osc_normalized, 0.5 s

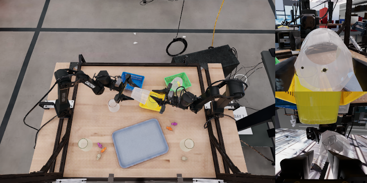R 72 -76 166, 33 94 4, -94 33 0, 30. L 78 27 168, -40 -91 7, -92 40 -1, 68. Camera -302 16 1030, 41 0 -91, 0 -100 1

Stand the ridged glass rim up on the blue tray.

[0.071, 0.136, 0.000, -0.004, -0.001, -0.007, 0.38, 0.000, 0.000, 0.002, 0.000, 0.000, 0.000, 0.30]
